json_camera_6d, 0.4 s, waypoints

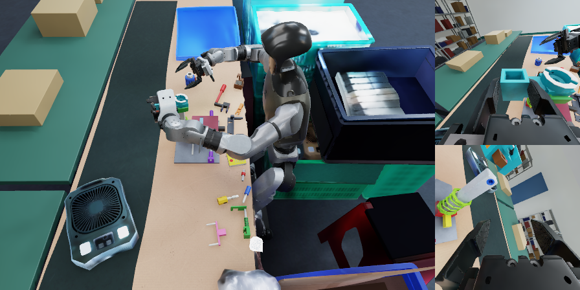R -133 -249 1100, -75 61 -27, -41 -74 -53, 68. L -187 -135 952, -40 -52 75, 92 -22 34, 42. Camera 948, 0 -61 -79
{"right": {"position": [-0.133, -0.249, 1.100], "rotation": [0.520, 0.284, -0.806, -0.414, -0.741, -0.528], "gripper": 0.068}, "left": {"position": [-0.187, -0.135, 0.952], "rotation": [0.016, -0.824, -0.567, 0.916, -0.216, 0.339], "gripper": 0.042}}

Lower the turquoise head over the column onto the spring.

{"right": {"position": [-0.133, -0.249, 1.101], "rotation": [0.519, 0.284, -0.806, -0.414, -0.741, -0.528], "gripper": 0.069}, "left": {"position": [-0.160, -0.189, 0.961], "rotation": [0.014, -0.809, -0.587, 0.989, -0.077, 0.129], "gripper": 0.000}}
